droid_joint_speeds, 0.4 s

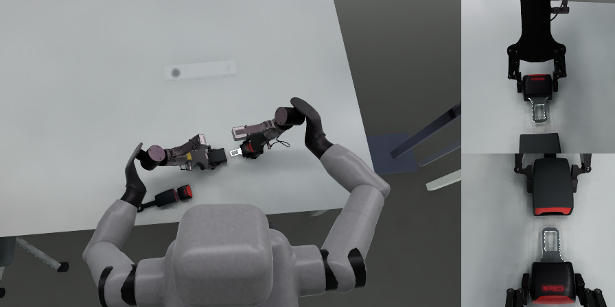R joints 50 36 -66 -72 6 13 68, 432 -96 28, -9 50 -86, 99 17 0, 53. L joints -19 29 35 -82 -4 15 -57, 411 36 19, 14 -78 -61, -99 -17 0, 49. Camera 25 -13 1211, 32 -1 -95, -8 -100 -1

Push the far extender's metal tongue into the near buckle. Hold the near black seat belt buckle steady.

[0.01, 0.00, -0.03, 0.00, 0.02, 0.00, -0.02, 0.44, 0.00, 0.00, 0.00, 0.00, 0.00, 0.00, 0.00, 0.49]
